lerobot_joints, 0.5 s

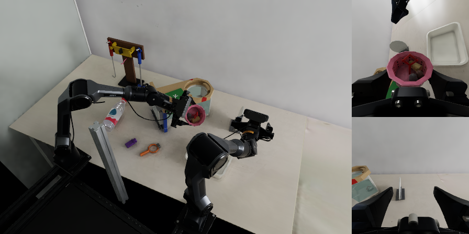R joints -28 85 -36 -51 -35 38, 396 -394 202, 94 -1 -34, -1 -100 0, 99. L joints -43 113 -85 -15 19 67, 340 -139 184, 43 -63 -64, -81 3 -58, 79. Camera -352 -370 993, 60 27 -75, 41 -91 0
{"right_j1.pos": -27.9, "right_j2.pos": 85.2, "right_j3.pos": -35.6, "right_j4.pos": -51.3, "right_j5.pos": -34.9, "right_j6.pos": 37.6, "right_grip.pos": 99, "left_j1.pos": -43.4, "left_j2.pos": 112.8, "left_j3.pos": -85.4, "left_j4.pos": -15.2, "left_j5.pos": 18.8, "left_j6.pos": 66.7, "left_grip.pos": 79}

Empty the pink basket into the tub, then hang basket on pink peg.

{"right_j1.pos": -28.0, "right_j2.pos": 85.2, "right_j3.pos": -35.6, "right_j4.pos": -51.3, "right_j5.pos": -34.9, "right_j6.pos": 37.6, "right_grip.pos": 100, "left_j1.pos": -44.2, "left_j2.pos": 125.7, "left_j3.pos": -101.9, "left_j4.pos": -30.1, "left_j5.pos": 31.2, "left_j6.pos": 89.5, "left_grip.pos": 39}
